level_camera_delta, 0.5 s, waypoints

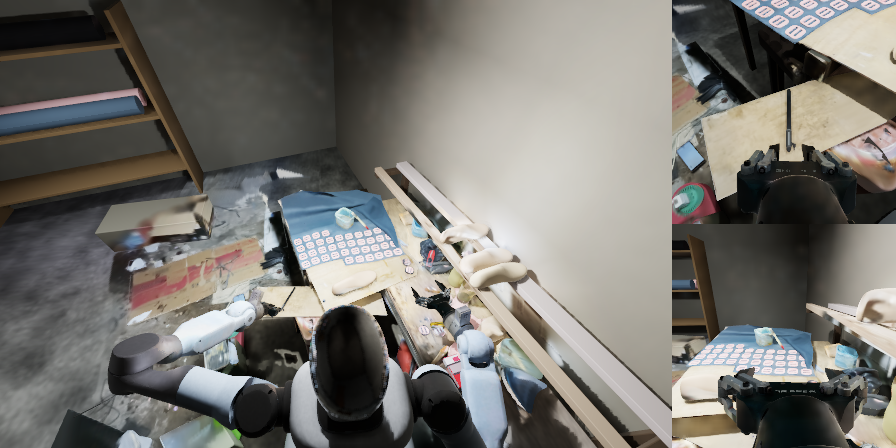R 323 971 556, -29 28 91, 95 2 30, 103. L -314 1202 571, 22 85 48, 91 0 -42, 34. Camera 1200, -2 74 67, 100 3 0

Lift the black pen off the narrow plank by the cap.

L508556520499500500499
